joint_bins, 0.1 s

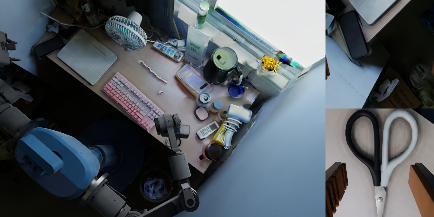R joints 0 67 -76 -88 -100 19, 396 -296 79, -13 -12 -98, -56 83 -2, 40. L joints -69 8 -114 -125 131 -4, 227 487 351, 30 -2 -95, -64 -74 -19, 68. Camera 304 -301 1421, 12 11 -99, 63 -78 -1

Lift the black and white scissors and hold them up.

122 120 118 122 143 129 149 128 128 128 128 128 128 255
